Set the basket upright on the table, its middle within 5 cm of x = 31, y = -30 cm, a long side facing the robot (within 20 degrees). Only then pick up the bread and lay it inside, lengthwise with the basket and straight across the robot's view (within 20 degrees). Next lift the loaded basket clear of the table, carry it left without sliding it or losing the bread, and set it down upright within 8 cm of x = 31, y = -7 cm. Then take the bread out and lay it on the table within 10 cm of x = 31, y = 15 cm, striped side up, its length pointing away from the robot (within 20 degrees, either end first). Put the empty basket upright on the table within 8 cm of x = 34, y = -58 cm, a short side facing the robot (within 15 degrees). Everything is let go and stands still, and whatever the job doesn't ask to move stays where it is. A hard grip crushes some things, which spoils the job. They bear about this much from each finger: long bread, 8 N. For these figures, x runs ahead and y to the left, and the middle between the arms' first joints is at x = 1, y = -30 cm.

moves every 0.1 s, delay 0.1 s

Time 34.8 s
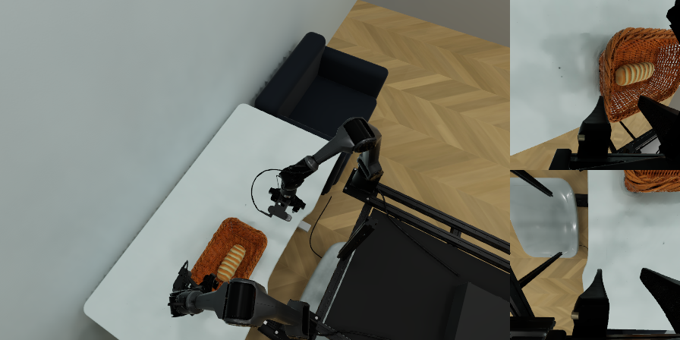C560 R529786376502600501412502548064 L460790302523592531554462575061

L514496529495523505505
L514497529495522506505
L512498527496522507500
L510498526496522508500
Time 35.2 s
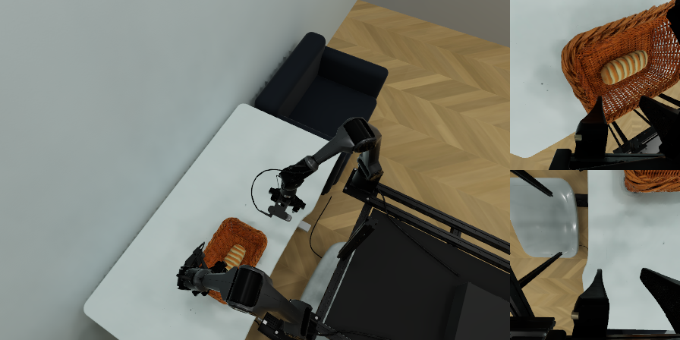C560 R529786376502600501412502548064 L467789312527594520573467560066

L508498524497523508500
L507498523497523509500
L503498521498523509505
L500497519499523510505
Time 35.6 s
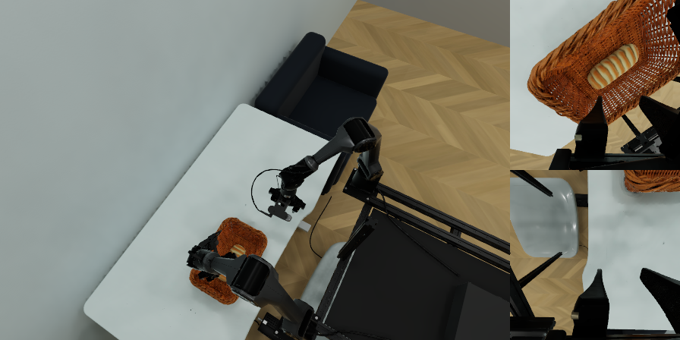C560 R529786376502600501412502548064 L473790319526596509587472540067

L497497517500524510500
L497497515500524510500
L495497514501524510500
L494497512502524510500
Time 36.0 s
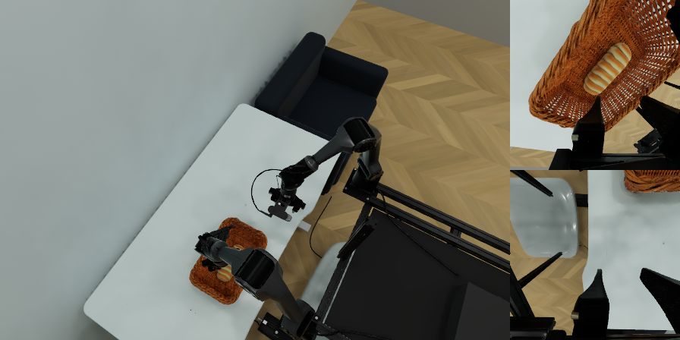C560 R529786376502600501412502548064 L476790323522598501596478517070

L493496512502524510505
L494496511502525510505
L496497510502525510500
L497498509503525509500
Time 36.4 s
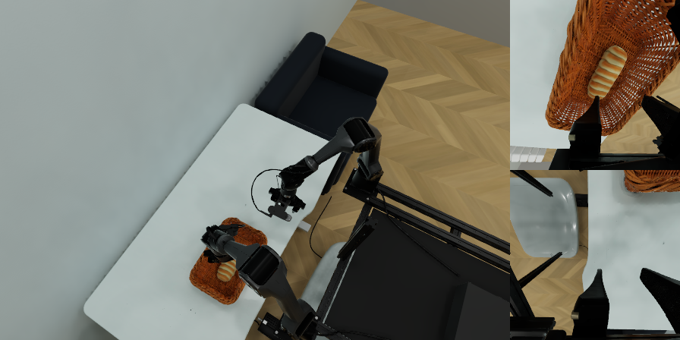C560 R529786376502600501412502548064 L476789326514599497598485490075

L498499509503524509500
L498499509504524508500
L498498509504523508505
L497498509504522507505
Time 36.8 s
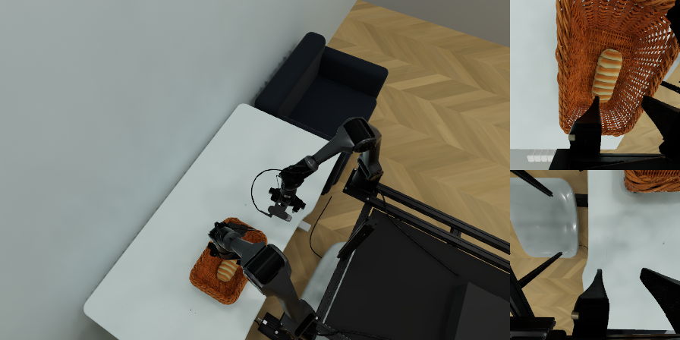C560 R529786376502600501412502548064 L477790328508600496593492465076

L497498507503515506500
L496498505502508504500
L496498504502503503500
L496498504502502503500
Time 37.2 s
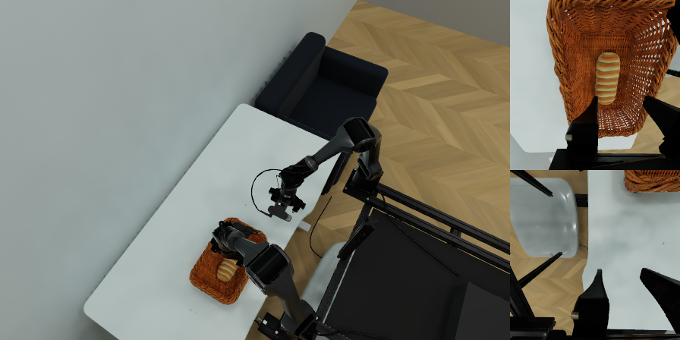C560 R529786376502600501412502548064 L478790329504600498587495451079

L496498504501501503500
L496497503501501503500
L496498503
L497498502
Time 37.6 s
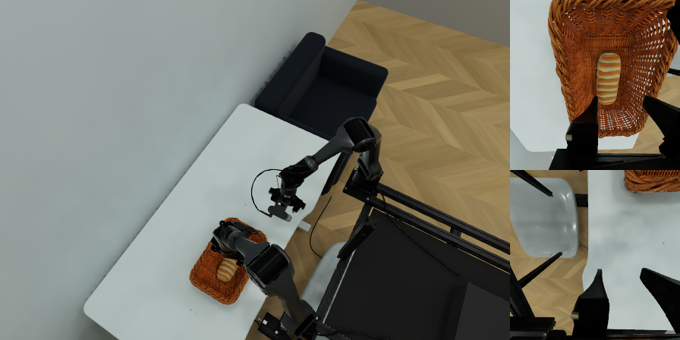C560 R529786376502600501412502548064 L477789329503600498586497450079

L498499501
hold
hold
hold
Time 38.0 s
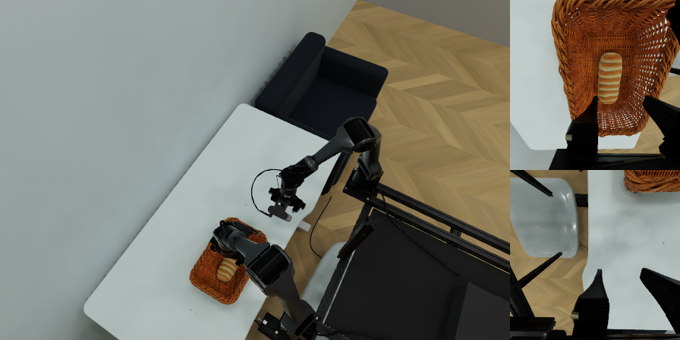C560 R529786376502600501412502548064 L477789329502600498586498450079

L497510500
L495520499500501500500
L495531498
L497538496
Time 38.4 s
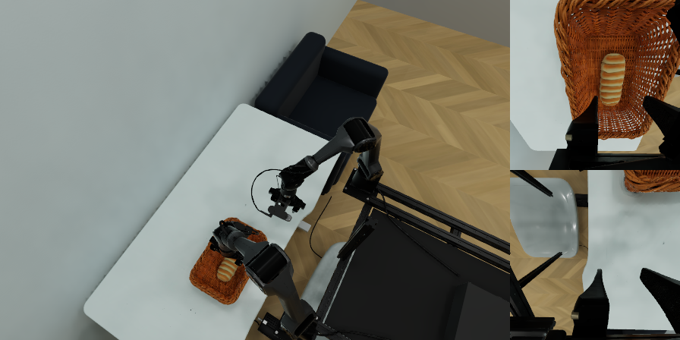C560 R529786376502600501412502548064 L476792330501600500586499450079

L499541495
L500541495
L501540496
L501539496
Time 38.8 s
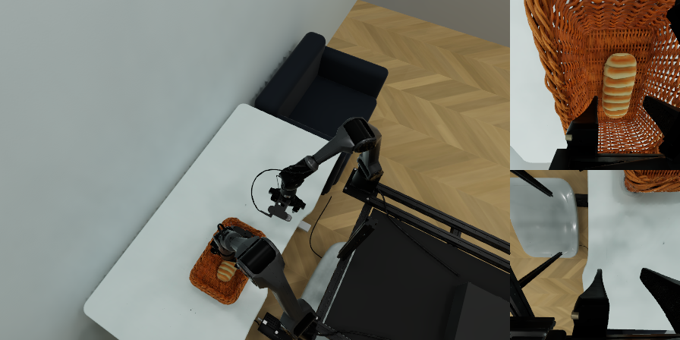C560 R529786376502600501412502548064 L475804330501600500586499448079

L501535495499499499493
L501531495499499499493
L501521495499499499477
L501513495499499499480
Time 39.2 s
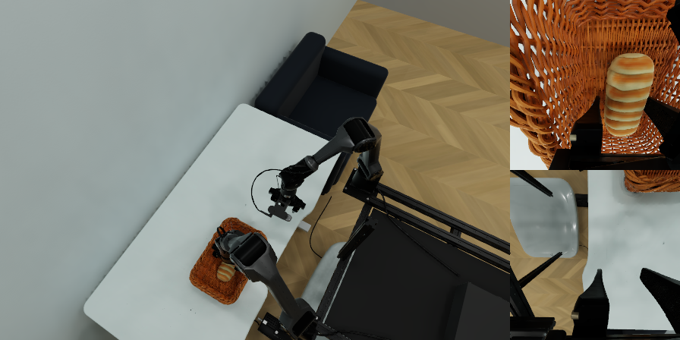C560 R529786376502600501412502548064 L475814330501600500586499448068

L500507496500499499490
L501506496
L501506496
L501506495
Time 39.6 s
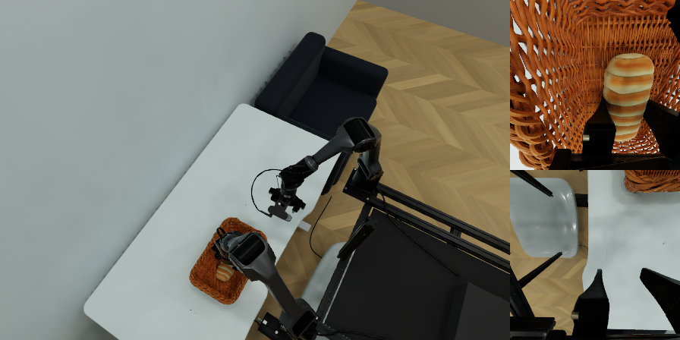C560 R529786376502600501412502548064 L475815330501600500586499449055

L501493496
L502481496
L502466496
L502453498
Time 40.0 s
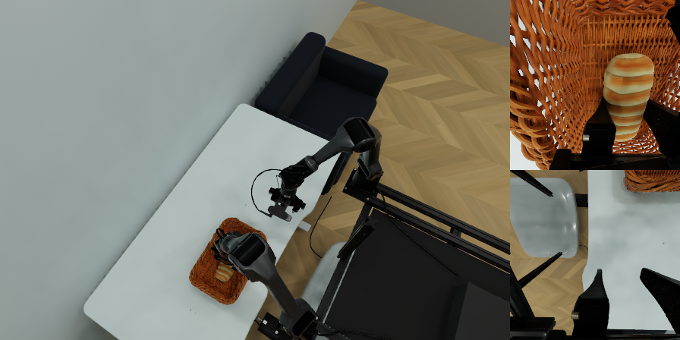C560 R529786376502600501412502548064 L475813330501600500586500449055

L502447498
L503446498
L502451500
L501455502
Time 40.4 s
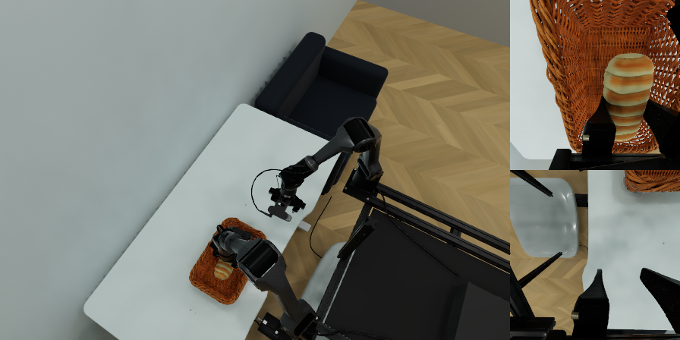C560 R529786376502600501412502548064 L475798329501600500586499450055

L500469503
L501481502
L501489502
L500492503
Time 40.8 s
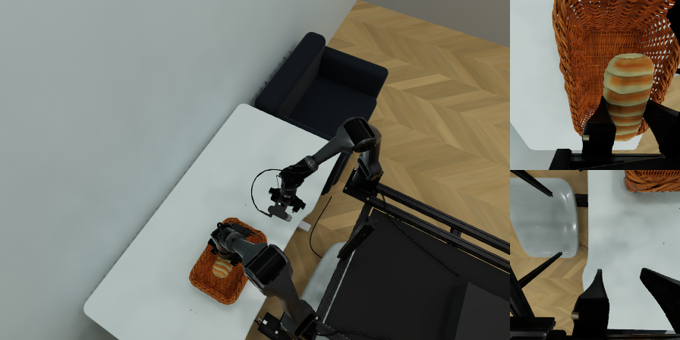C560 R529786376502600501412502548064 L475790328501600499587498450055

L500492503
L500492503
L500493503
L500496502
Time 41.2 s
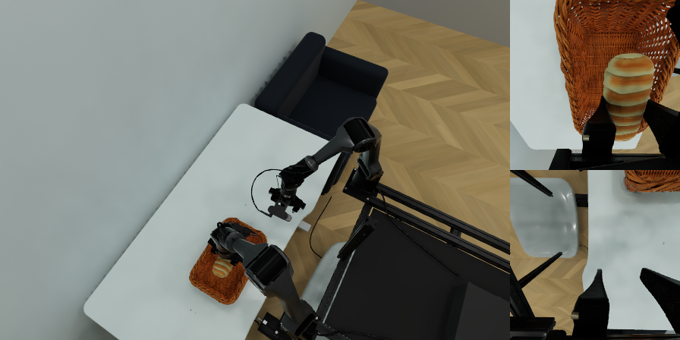C560 R529786376502600501412502548064 L475789328501600499587498450055

L500498501
hold
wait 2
R494501489 L494500490500494500500
R488501478500500502500 L487500478500487500500
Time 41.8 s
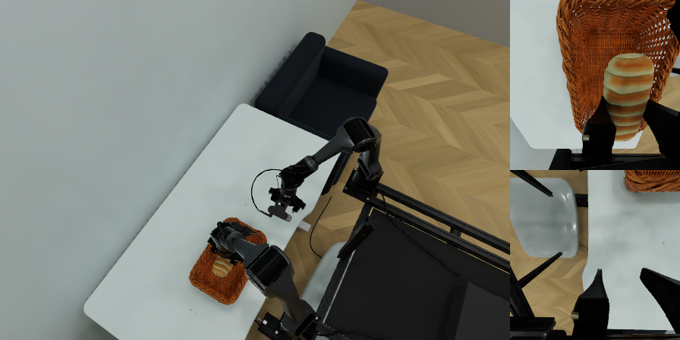C560 R528786376502600501412502548064 L475788329501600500586499450055

R482502467500500504500 L482501468499481500500
R480503463500501504500 L481502460499477500500
R479504463500501504500 L482503458499475499500
R478504463501500504500 L481504458499475499500
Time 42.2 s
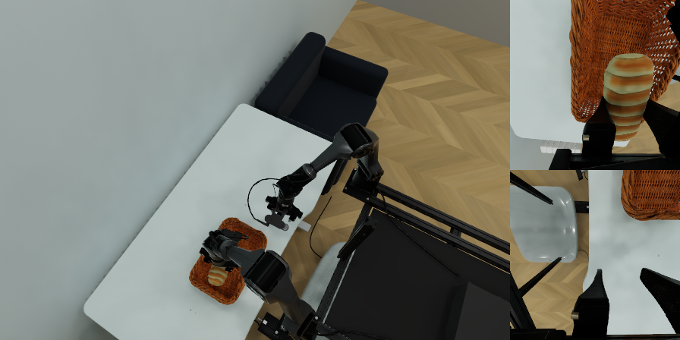C560 R524786366499600499412499548064 L469787320501600500594499466055

R478504464501500504500 L481504459500475500500
R479504464501500504500 L482504459500475500500
R479504464501500504500 L482503459500475500500
R480504465501500504500 L482503460500475500500
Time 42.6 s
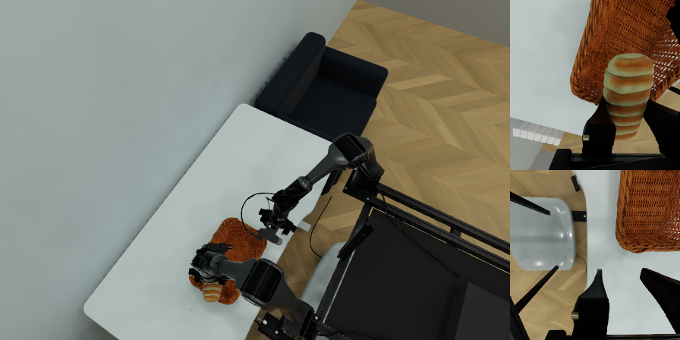C560 R516787353493600498412494548064 L462788307501600500600499492055

R480504464501500504500 L481503460500475500500
R480505465501500504500 L479503462500475500500
R480505466501500504500 L478504462500475500500
R481504467502500504500 L479505461500475499500
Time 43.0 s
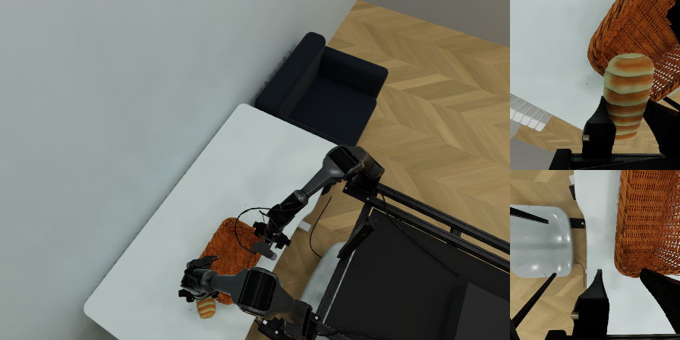C560 R510788341488599498413491548064 L455787295500600500598500519055

R483504471502500505500 L481509461500475498500
R485503474501500505500 L482512461500475498500
R486503478501500504500 L484521465500475499500
R487503481501500504500 L486527469500475499500
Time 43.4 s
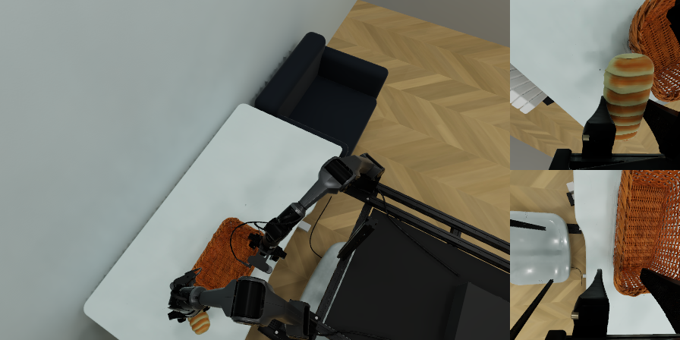C560 R505789331483599498413486547064 L448789283501600500590499544055

R490503485501500504500 L490534479500475499500
R492503488501500504500 L492538488500475500500
R493502490501500504500 L495537494500475501500
R492502491501500505500 L496535497500474501500
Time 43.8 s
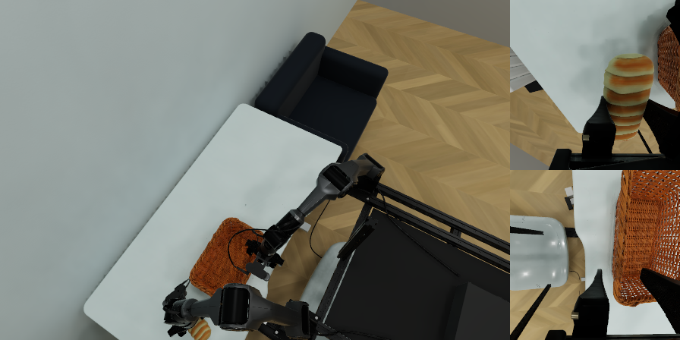C560 R502790326480598498413483547064 L445799276503600500576497565055

R492502491501500506500 L498530497500475501500
R491501491500500506500 L499526497500475501500
R491501490500500506500 L500521497500482501500
R491500490499499507500 L501518497500489501500
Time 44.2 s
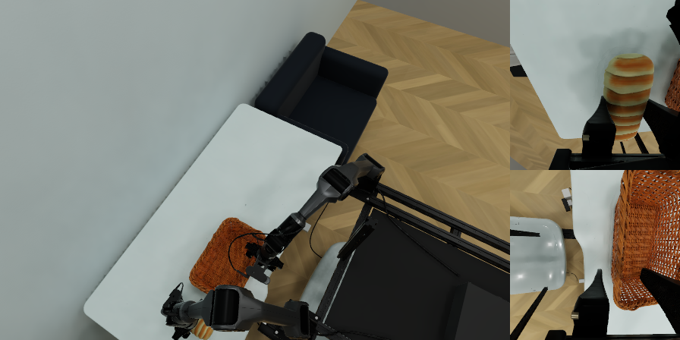C560 R501790323476597498414480547064 L444807277502600501558498582055

R491500490499499507500 L502516497500494500500
R491501490499499507500 L503516497499496499500
R494502493500500504500 L504516497
R496503497 L502515497
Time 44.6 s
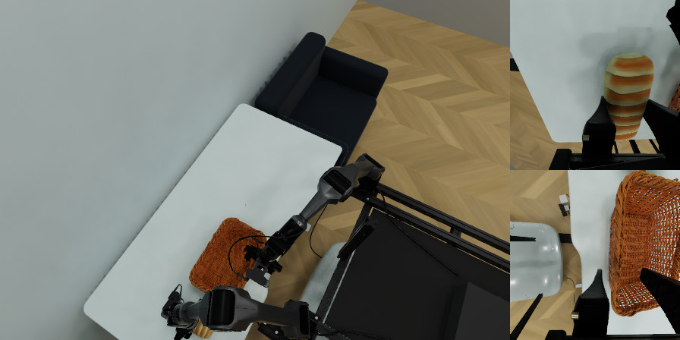C560 R499789321470595497415475546064 L444811277502600501552498585055

R497503498 L501514497
R496502499 L500514497
R496501498 L500514497
R496501498 L500514498
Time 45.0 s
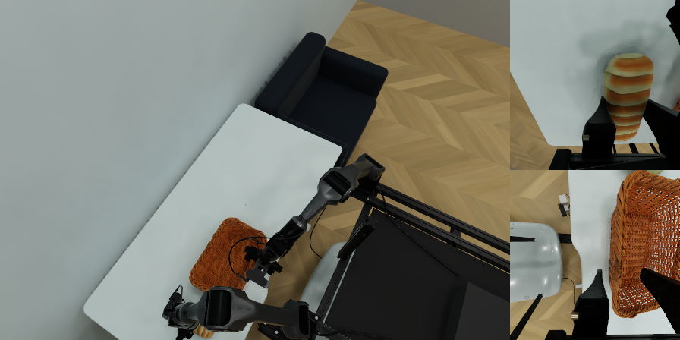C560 R499790320470595497415475546064 L445814277503600501551498586055

R497500499 L499510498
L499507497
L499505497
L499505497
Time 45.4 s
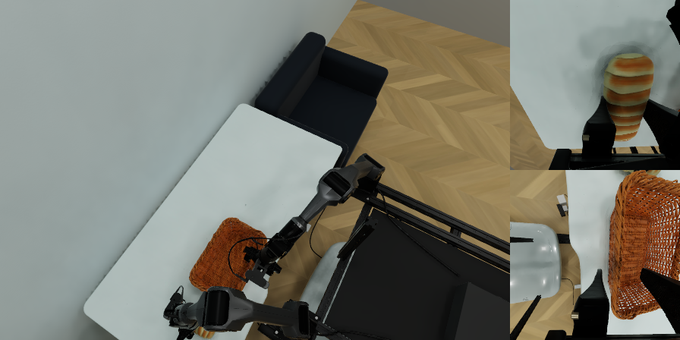C560 R498790320469595497415474546064 L445816277503600501551498586055

L499505497
L499505497
L500504498
L500502499
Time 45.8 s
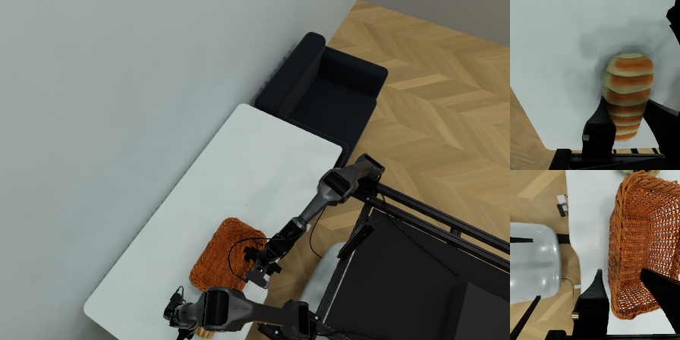C560 R498790320469595497415474546064 L445817276502600500551499586055

hold
hold
hold
R495508494500501500500 L501501499500500500519
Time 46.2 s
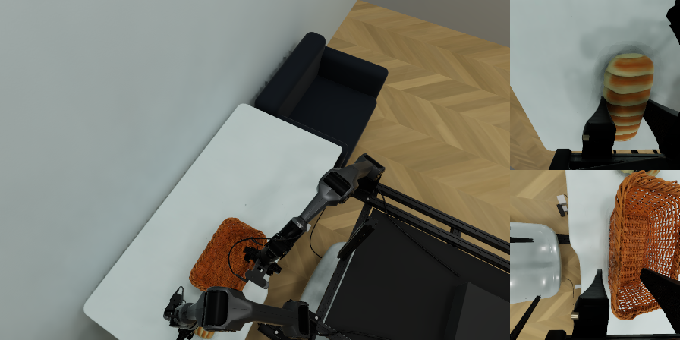C560 R498790320469595497415474546064 L445817276502600500551499586055

R490515488500502500500 L501500499500500500519
R488527491 L501500499500500500522
R489534497 L502500499500500500513
R491534501502501499482 L502492500500500500507
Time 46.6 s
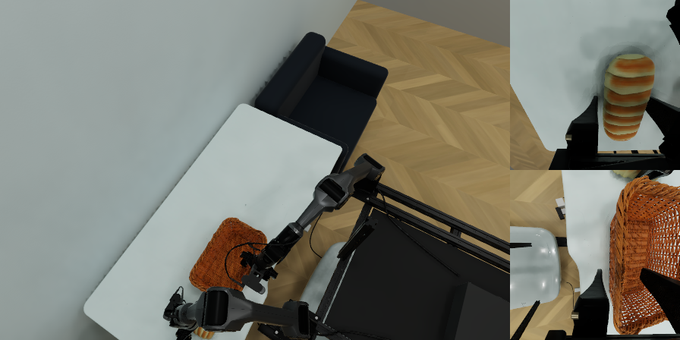C560 R495796316468595497416473548064 L444817276501600500551499586082

R490531501501501500482 L502484500
R492518501500501501469 L502475500
R493507501499500501477 L501470500
R494500502499501501471 L504467500
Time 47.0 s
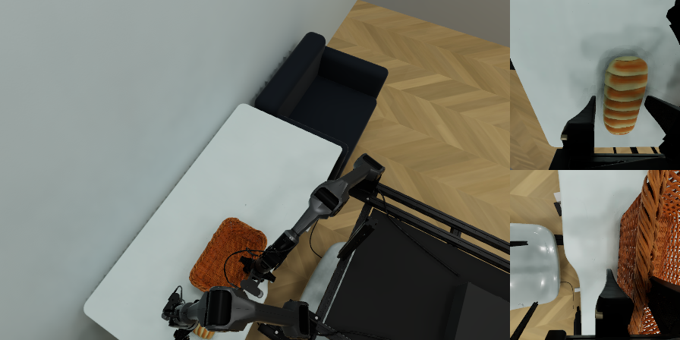C560 R494806316469595499416473547030 L443813276499600500551500586086

R496499502499501500481 L505465500
R497500502500500500487 L505463500
R498500502500500500489 L504463500
R498488502500500500489 L503464500
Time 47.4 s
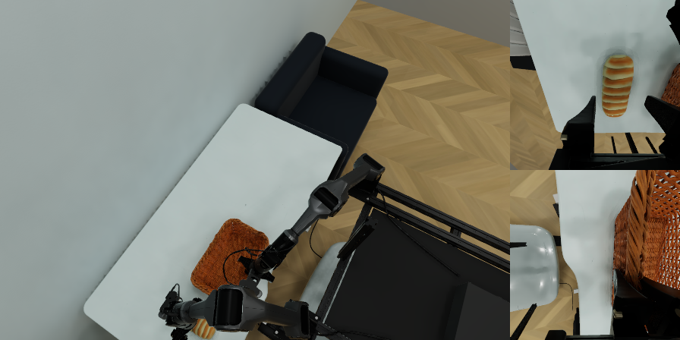C560 R493805316468595498416473547012 L444802276500600500550500586086

R499476502500500500489 L501465500
R499465502 L499467501
R498455501 L499469501
R496460498 L499478501
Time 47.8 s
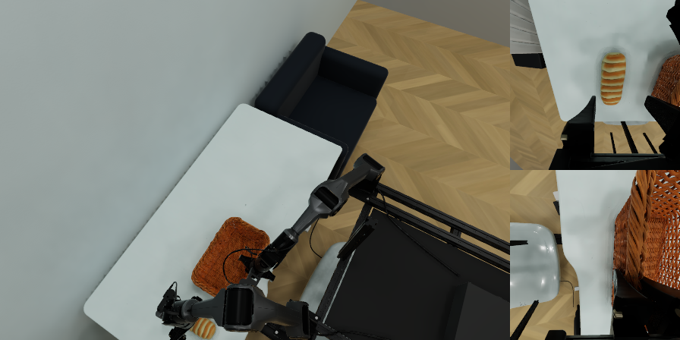C560 R494803317470595500416474547012 L444793276501600499550500587086

R496470498 L499486501
R497480499 L499492501
R498486499 L499494502
R498487499 L499494502
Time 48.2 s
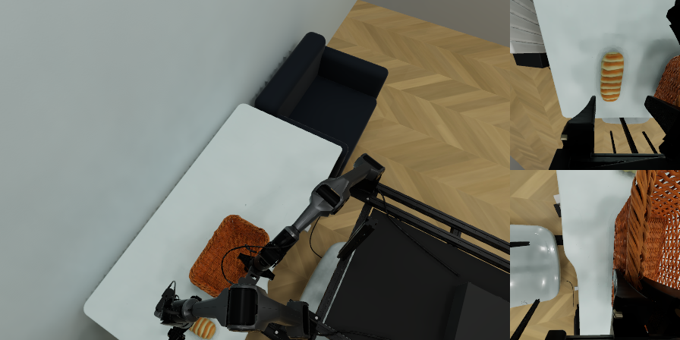C560 R493797316469595499416473548012 L444790275501600499550500587086

R498487499 L499494502
R498488499 L499495502
R497490499 L499497501
R498494499
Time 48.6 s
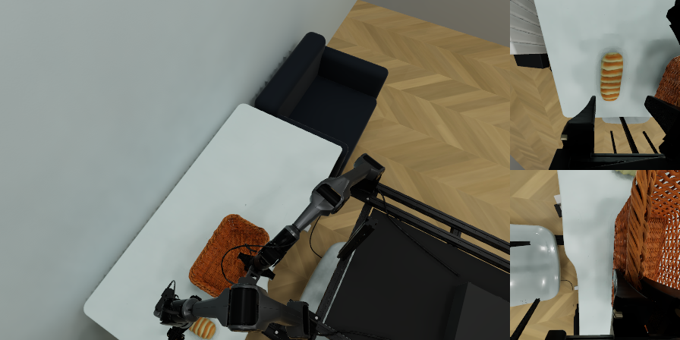C560 R493794316469595499416473547012 L444788276501600499551500586086

hold
hold
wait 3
R503501513500505500490
R507501525500509500490
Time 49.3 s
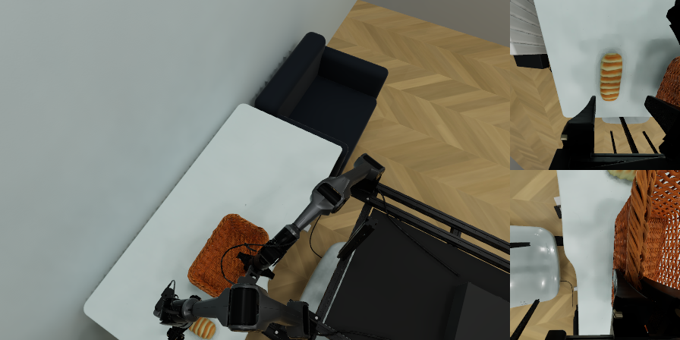C560 R492793316469595499416473547012 L444788276501600500551500586086

R509502536499513500490
R507501541499515501490
R506501543500515502490
R507501542500515502490
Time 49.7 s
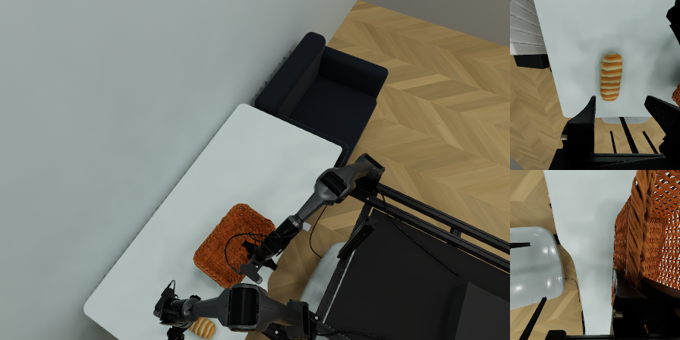C560 R496793327470595503423474558012 L444788276501600500551500586086

R508501542500514502490
R509502542500514501490
R509502543500514501490
R509502543500515501490
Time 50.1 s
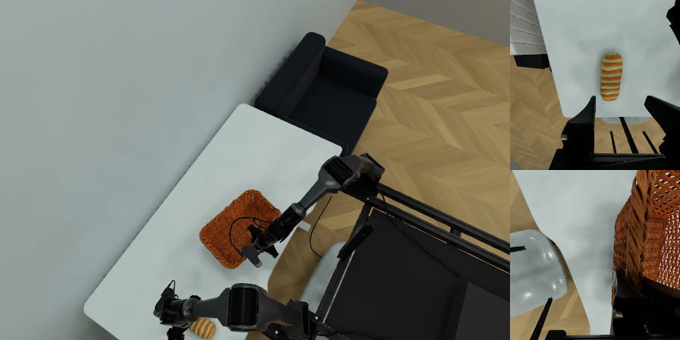C560 R499792341470595508434473570012 L444788276501600500551500586086

R510503543501515501490
R511503543501515501490
R512503543501514501490
R512503544501514501490
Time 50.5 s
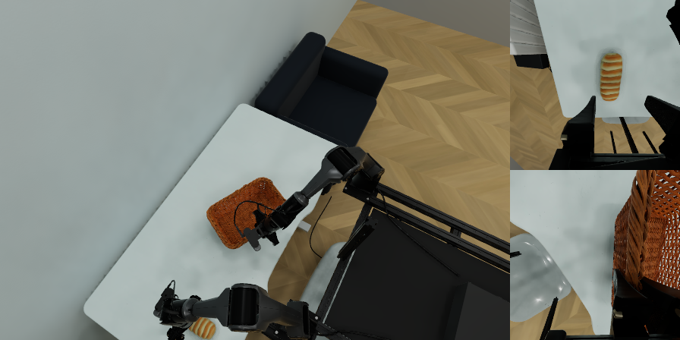C560 R502792355471595513447473580012 L444788276501600500551500586086

R511503544500514501490
R512504544500514500490
R512504544501514500490
R513504544501514500490
